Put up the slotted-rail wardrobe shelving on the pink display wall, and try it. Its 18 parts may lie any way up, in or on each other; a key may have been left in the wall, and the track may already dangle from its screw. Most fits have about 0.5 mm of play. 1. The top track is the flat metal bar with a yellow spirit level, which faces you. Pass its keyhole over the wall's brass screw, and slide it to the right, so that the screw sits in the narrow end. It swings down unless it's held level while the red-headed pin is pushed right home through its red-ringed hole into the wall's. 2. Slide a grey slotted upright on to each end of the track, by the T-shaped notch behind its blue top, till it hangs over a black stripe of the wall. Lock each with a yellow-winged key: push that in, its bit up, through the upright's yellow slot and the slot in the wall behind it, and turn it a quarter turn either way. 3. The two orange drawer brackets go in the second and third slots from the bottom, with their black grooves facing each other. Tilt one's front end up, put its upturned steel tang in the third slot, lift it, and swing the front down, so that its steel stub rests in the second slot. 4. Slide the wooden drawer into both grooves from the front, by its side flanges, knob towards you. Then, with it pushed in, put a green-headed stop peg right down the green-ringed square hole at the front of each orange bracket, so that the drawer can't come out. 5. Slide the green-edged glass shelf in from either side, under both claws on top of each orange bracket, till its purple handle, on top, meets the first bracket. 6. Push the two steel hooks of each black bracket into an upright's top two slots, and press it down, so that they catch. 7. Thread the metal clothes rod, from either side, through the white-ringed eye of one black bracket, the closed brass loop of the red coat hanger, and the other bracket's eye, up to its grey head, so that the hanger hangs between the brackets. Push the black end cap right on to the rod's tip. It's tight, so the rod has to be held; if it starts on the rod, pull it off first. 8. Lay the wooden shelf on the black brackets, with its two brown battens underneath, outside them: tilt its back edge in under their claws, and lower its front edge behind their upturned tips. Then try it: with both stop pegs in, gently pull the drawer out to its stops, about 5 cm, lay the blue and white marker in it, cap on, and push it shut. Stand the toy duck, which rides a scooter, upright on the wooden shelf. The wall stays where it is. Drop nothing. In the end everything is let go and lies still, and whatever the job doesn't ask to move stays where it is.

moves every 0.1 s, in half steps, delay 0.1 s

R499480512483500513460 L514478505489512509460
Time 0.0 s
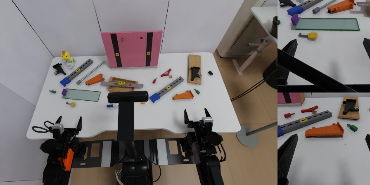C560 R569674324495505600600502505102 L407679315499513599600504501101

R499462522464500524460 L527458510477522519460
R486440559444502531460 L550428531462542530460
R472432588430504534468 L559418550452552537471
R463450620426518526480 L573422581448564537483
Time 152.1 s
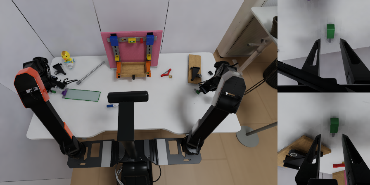C560 R590694363485596522420501440031 L360693362474596508474501403030

R494530502 L490538499
R496514500 L492534500
R498504500500500502490 L496522500
R498504500500500502490 L498512498
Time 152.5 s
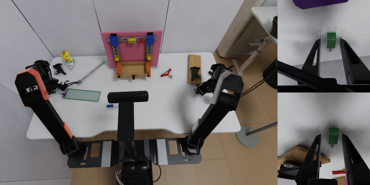C560 R589699363485597521420500440030 L358699363474596508474501403030

R500504498500500500493 L500504498500502500490
L498502500500500500490
R498502500500500500478 L500502500500500500473
R498500500500500500479 L500500500500500500478
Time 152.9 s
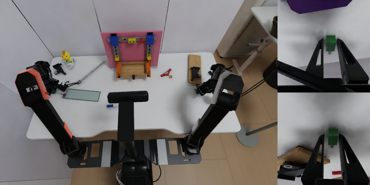C560 R589700363485597521420500440017 L358700363474596508474501403017

R500500500500500500488 L500502500500500500488
R500500500500500500489 L500500500500500500488
R500500500500500500489 L500500500500500500488
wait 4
R498472502502498500490 L502472502
R498444504502494498490 L502442504
R479440517515468489490 L519418521518488507490
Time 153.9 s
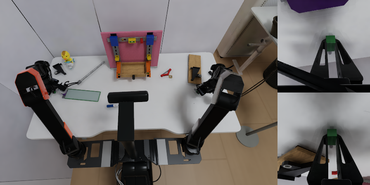C560 R589698363484597520420499440012 L358698362475597506474499403012

R462452530527444480490 L536406534531476512490
R442470530532428472490 L570390542551468511490
R436482530534424470490 L593378548568460510490
R426488524534422470490 L612378543578460501490
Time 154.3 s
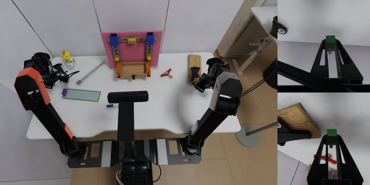C560 R580689369489593534458526413012 L368679369465590526502528404012

R427490518536422468490 L622384538581464491490
R423488513538422466490 L628404540581466479490
R421486511538424466490 L637420549582470471490
R417484511540426466490 L649446551575476461490
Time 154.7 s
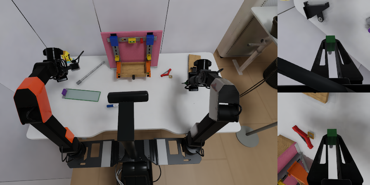C560 R565687373487585551517552416012 L389661378462570560536571439012

R417480511542428467490 L659466552569482452490
R415476507544430465490 L665484546559486448490
R414474505544430465490 L670496539553490445490
R408468502548432465490 L673510523546496441490
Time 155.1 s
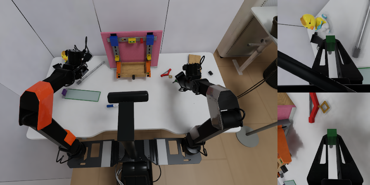C560 R551683375479574564561561450012 L413655387471552580566572478012

R408464500550434463490 L674518509542498438490
R402458494554436463490 L673520489536498436490
R400454492556438463490 L674520475534500432490
R399450484558442466490 L653522463526504439490
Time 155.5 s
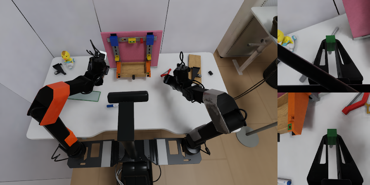C560 R533675376464555575587548506012 L443656389484535592593536502012

R401448478560446468490 L631524456519506445490
R412452472556454471490 L584532467510506467490
R426458469550462477490 L552538477505506484490
R446470473535474484490 L521534489
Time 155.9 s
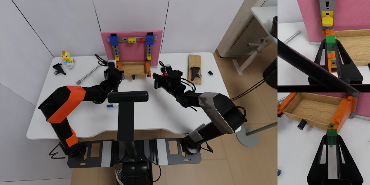C560 R514663371445531578583511554012 L464661382497526597600502502012

R461480478525482490490 L508526495
R481492489512492495490 L502516498
R492500496 L500510500
L500506500
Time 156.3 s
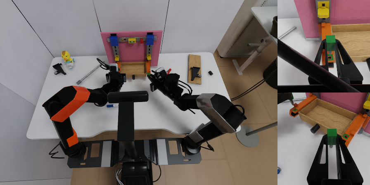C560 R509661368441525577579501561012 L465664382497526597600502502012

hold
hold
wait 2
L500504500
L500506500
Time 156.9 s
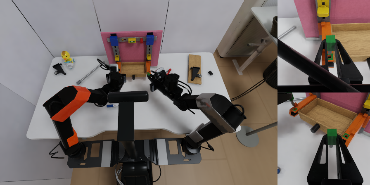C560 R509661368441525577579501561012 L465665382498526597600502502012

L500508500
L500510500
L498510502
L500512502
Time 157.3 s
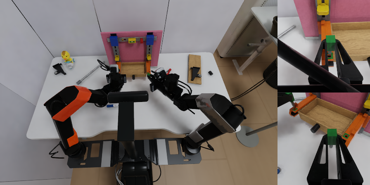C560 R509661368441525577579501561012 L465666382498526597600502502012

L500508500
L500508500
L500506500
L500506500
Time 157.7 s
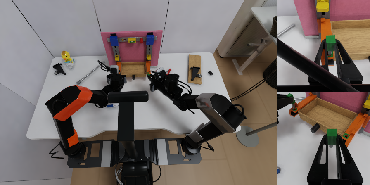C560 R509661368441525577579501561012 L465667382498526597600502502012

L500506500
L500506500
L500508500
L500508500
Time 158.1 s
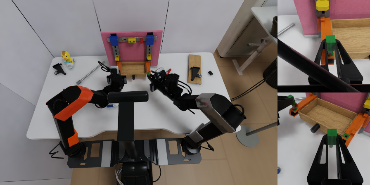C560 R509661368441525577579501561012 L465668382498526597600502502012

L500510500
L500508500
L500512500
L500518500
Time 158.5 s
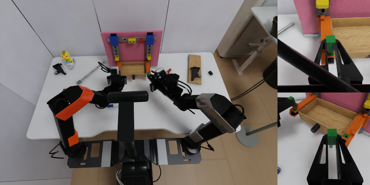C560 R509661368441525577579501561012 L465669382498525597600501502012

L500520500
L500522500
L500516500
L500510500
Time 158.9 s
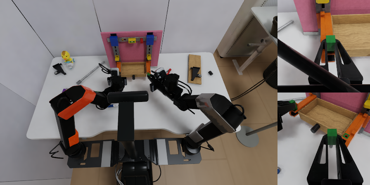C560 R509661368441525577579501561012 L465672382497525597600501502012

L500506500
hold
hold
hold
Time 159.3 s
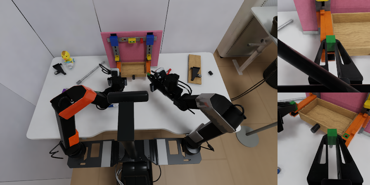C560 R509661368441525577579501561012 L465673382497526597600501502012

L500500500500500500516
L500500498500500500516
L501492478500500500513
L503486458
L505480450
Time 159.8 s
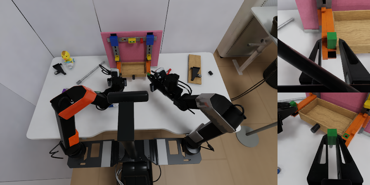C560 R509661368441525577579501561012 L465674380496526596600502503026

L507478456
L506484474
L503490488
L500494496
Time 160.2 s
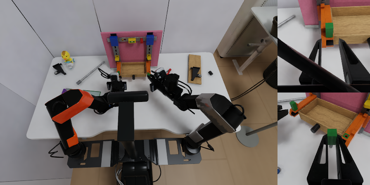C560 R509661368441525577579501561012 L466671374497526596600502502026

L500494498
L500494498
L500494498
hold
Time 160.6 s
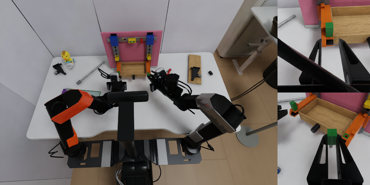C560 R509661368441525577579501561013 L465671373497526596600502502026

hold
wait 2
R501498518498516498490 L517488491498520504500
R502498534496532498490 L533478480496538508500
R497496550498550500490 L540462464497550510500
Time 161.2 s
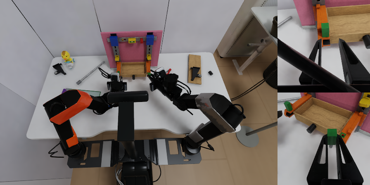C560 R510661371451527583586501551013 L469670372509528596599505490026

R496494558500562500490 L541454454499554510500
R489498553502556498490 L531458458502544506500
R487500545504550498490 L520464467504530502500
R490514527504530500490 L509480483502516500500
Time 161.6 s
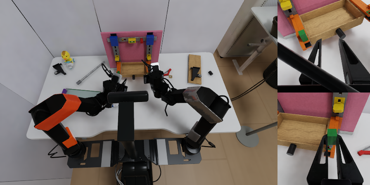C560 R511661382490526596599500511013 L476663364535529589591510461026

R489528513502512500490 L502494492500506500500
R496526504
R500520500
R502514500
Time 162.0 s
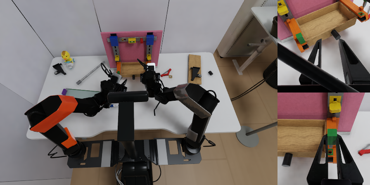C560 R510665383495525597600500506013 L476662363537529588590510459026

R504510502
R502506502
hold
hold
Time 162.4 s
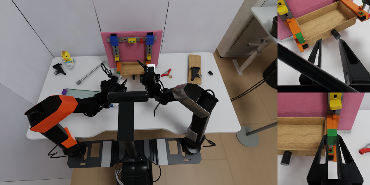C560 R510666383495525597600500506013 L476662363537529588590510458026

hold
R500506502
R500510502
R500514502
R502514502
R502510502
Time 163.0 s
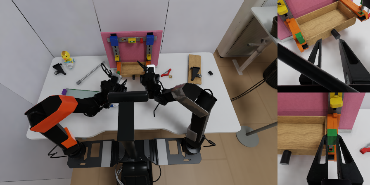C560 R509667384494525597600501506013 L476662363537529588590510458026

R502508502
R500506502
R502506502
R502506500
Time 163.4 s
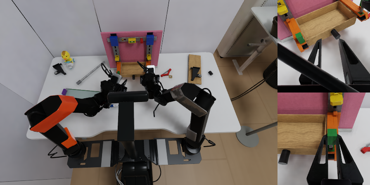C560 R509669384494525597600501506013 L476662363537529588590510458026

R502508500
R500508500
R500510500
R500508500
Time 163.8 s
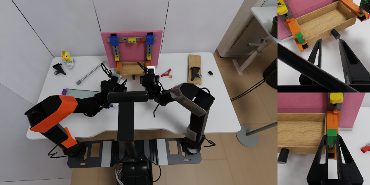C560 R509670384494525597600501506013 L476662363537529588590510458026

R502508500
R502510500
R500516500
R500518500
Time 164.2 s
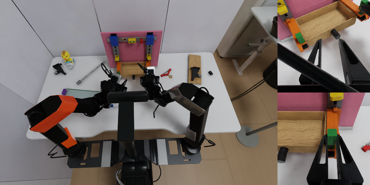C560 R509671384494524597600501506013 L476662363537529588590510458026

R500518500
R500514500
R502508502
hold
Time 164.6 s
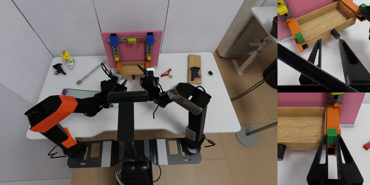C560 R509674384494524597600501506013 L476662363537529588590510458026

hold
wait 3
R500500500500500500516
R500498500500500500516
R499492478500500500513
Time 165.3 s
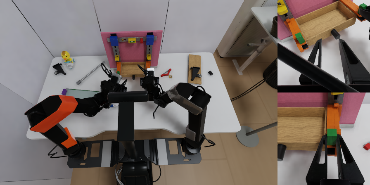C560 R510674384494524597600501505026 L476662363537529588590510458026

R499486456
R499482448
R497482454
R498490474
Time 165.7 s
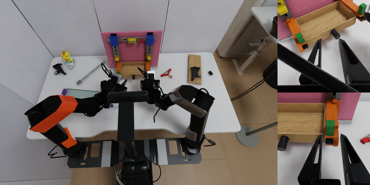C560 R510673378495525597600501505027 L476662363537529588590510458026

R499494488
R500496496
R500496496
R500494496
